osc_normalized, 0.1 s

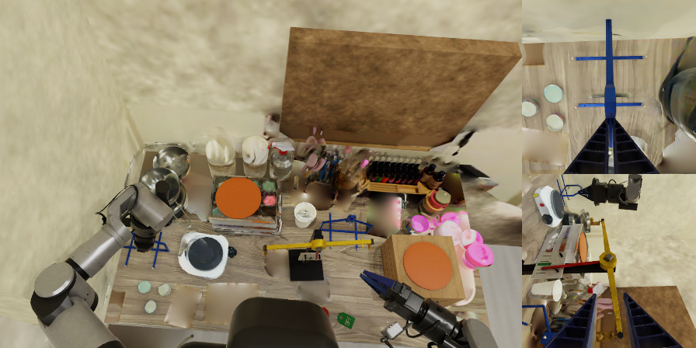R 306 -266 276, 45 89 0, 0 0 100, 34. L 407 362 129, 0 26 -97, 100 -1 0, 7. Camera 31 14 1301, 48 1 -88, 7 -100 2

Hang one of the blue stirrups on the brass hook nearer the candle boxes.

[0.000, 0.000, 0.000, 0.000, 0.000, 0.000, 0.33, -0.016, -0.013, 0.021, 0.002, 0.001, -0.047, 1.00]
